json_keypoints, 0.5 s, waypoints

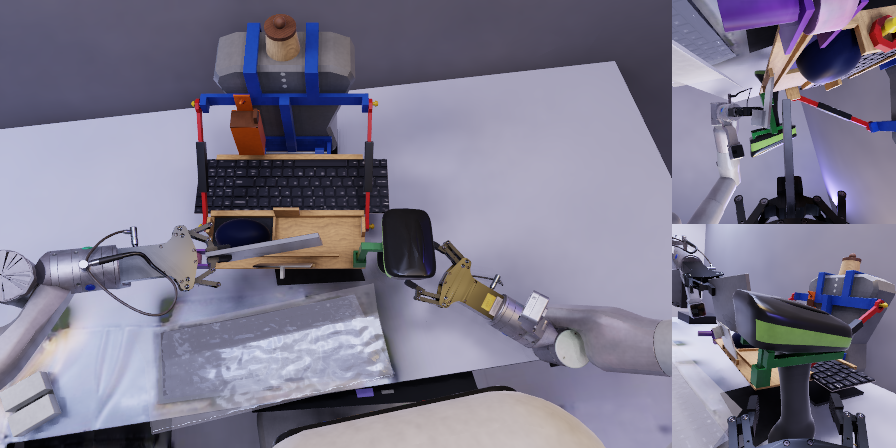R 319 -164 121, 66 73 17, 71 -68 16, 68. L 375 140 219, 4 -93 -35, 97 -4 24, 7. Camera 124 29 848, 38 -9 -92, -22 -98 0
{"right": {"points": [239.8, -252.1, 100.5, 287.6, -134.3, 114.1, 350.6, -194.6, 128.3]}, "left": {"points": [369.4, 252.3, 261.4, 387.7, 139.6, 222.0, 361.4, 140.8, 215.6]}}

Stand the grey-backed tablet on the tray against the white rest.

{"right": {"points": [239.7, -252.0, 100.6, 287.3, -134.0, 114.0, 350.8, -194.9, 128.4]}, "left": {"points": [371.8, 238.4, 260.1, 377.3, 125.4, 218.9, 358.7, 128.7, 212.3]}}
